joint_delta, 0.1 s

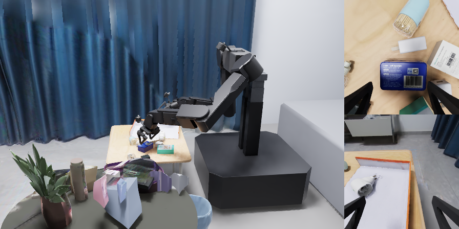R joints 5 4 -2 -105 -6 0 33, 435 -232 107, 92 0 -39, -2 -100 -3, 99. L joints 50 -26 -66 70 55 -2 -61, 540 117 64, 27 -23 -94, -66 -75 -1, 83. Camera 575 1781 824, -10 -93 -34, -99 11 0

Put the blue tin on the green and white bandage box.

L500504498496501498499500
